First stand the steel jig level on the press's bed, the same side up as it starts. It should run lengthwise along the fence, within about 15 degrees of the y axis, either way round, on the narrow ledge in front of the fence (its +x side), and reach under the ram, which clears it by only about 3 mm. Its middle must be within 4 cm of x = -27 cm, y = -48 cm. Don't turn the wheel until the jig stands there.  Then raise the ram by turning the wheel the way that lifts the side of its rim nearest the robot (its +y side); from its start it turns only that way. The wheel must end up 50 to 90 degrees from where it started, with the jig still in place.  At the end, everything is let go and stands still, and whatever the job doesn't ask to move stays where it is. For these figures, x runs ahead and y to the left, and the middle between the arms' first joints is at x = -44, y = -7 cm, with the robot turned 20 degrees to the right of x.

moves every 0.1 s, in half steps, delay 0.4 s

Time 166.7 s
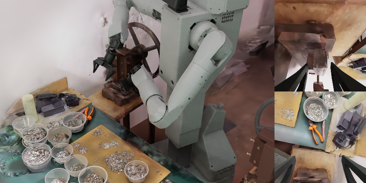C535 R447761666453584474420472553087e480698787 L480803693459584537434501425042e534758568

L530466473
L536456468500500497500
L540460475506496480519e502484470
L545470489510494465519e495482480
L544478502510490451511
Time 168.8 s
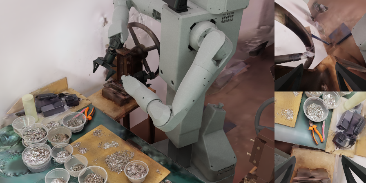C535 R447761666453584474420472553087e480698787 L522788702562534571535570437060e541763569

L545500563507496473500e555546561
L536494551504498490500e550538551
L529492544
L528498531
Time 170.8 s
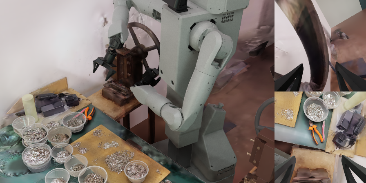C535 R447761666453584474420472553087e480698787 L537788724562496578568553449060e559780589

L501502499500502500494
L501500499500502500494
L504492496496500496504
L509482492490500490500
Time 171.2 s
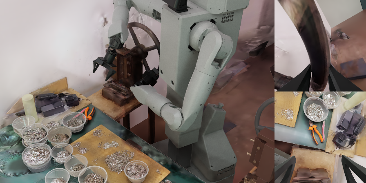C535 R447761666453584474420472553087e480698787 L536788724562496579568552449029e559780589

L516464485483500483500
L520446480480500474500
L523432480478500469500e509496469
L521426482475500469500e507496473
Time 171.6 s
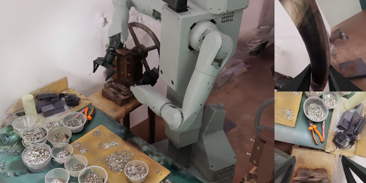C535 R447761666453584474420472553087e480698787 L536788724562498579569549447029e559779588

L519422485473502467500
L516420487475502466500
L510418493475500466500
L507416496473500464500
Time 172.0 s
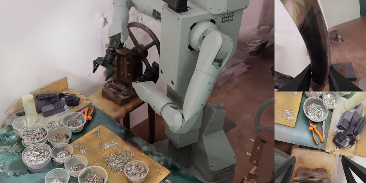C535 R447761666453584474420472553087e480698787 L540778721561502579576527441029e559778583

L501414501473500464500
L499414504473502464490
L493412510473502464490
L490412515473500464490e476500538
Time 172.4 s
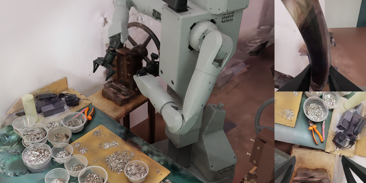C535 R447761666453584474420472553087e480698787 L541766719561505579579498439030e557777581

L487418518476500467490e476500541
L483426520479500470490
L484440518486500477490
L486450517490500482490
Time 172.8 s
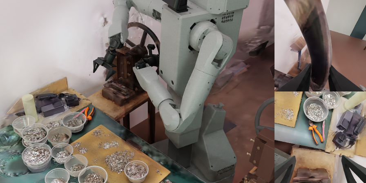C535 R447761666453584474420472553087e480698787 L540753720562509578576468443030e552775584

L490464513496500487490e459478501
L491470511497498491490e452470488
L491478508
L497486506500500500504
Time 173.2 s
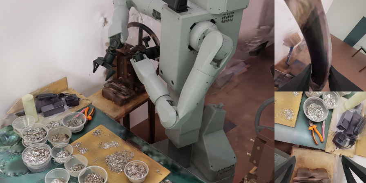C535 R447761666453584474420472553087e480698787 L538744722564510576570450448030e548775589

L497486506501500499490
L497488506501500499493
L497486506501498499493
L497488506501498499493
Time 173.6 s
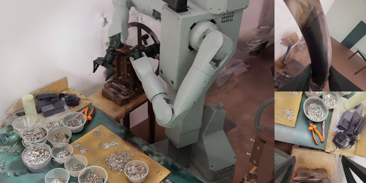C535 R447761666453584474420472553087e480698787 L537742723564509576567446450030e543772588

L499488504
L499490504
L499492504
L500494503
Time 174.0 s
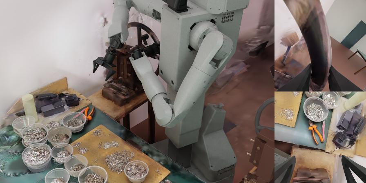C535 R447761666453584474420472553087e480698787 L537741724564509576567445450030e543772588

L500494503
L500492503
L500494503
L500494503
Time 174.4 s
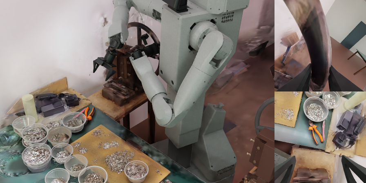C535 R447761666453584474420472553087e480698787 L537741724564509576567444450030e543772589

L500492503
L500492503
L500494503
L500494503
L500494503501500501529
L500494503501500501529
L501502499500502503520
L500516494
L496516496
L497512497
L499506499
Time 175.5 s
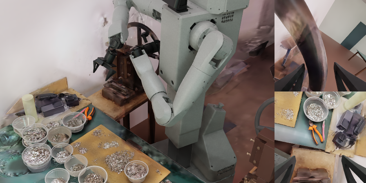C535 R447761666453584474420472553087e480698787 L537737725564507576567447449055e542772590

L492502489
L482500479
L468506462e468464445
L458512452e461452429
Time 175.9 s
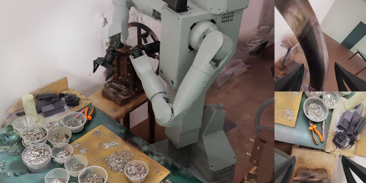C535 R447761666453584474420472553087e480698787 L537739724564508577567446449057e542771588

L457516453
L465520464
L486510483e489480474
L499502496e489486486
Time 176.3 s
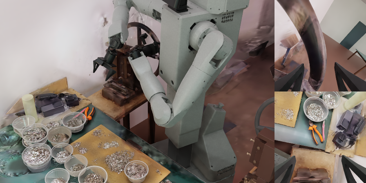C535 R447761666453584474420472553087e480698787 L534739720565507576566446448057e540769584

hold
L496494501
L500496503
hold
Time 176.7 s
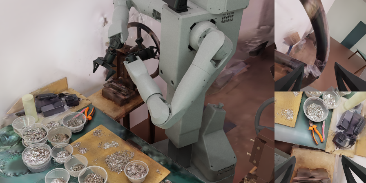C535 R447761666453584474420472553087e480698787 L529743714565508576567445449057e536763576

hold
hold
hold
hold
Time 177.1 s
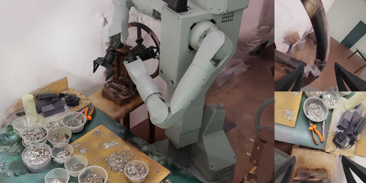C535 R447761666453584474420472553087e480698787 L529742714564508576567446450057e535762575

hold
hold
hold
hold
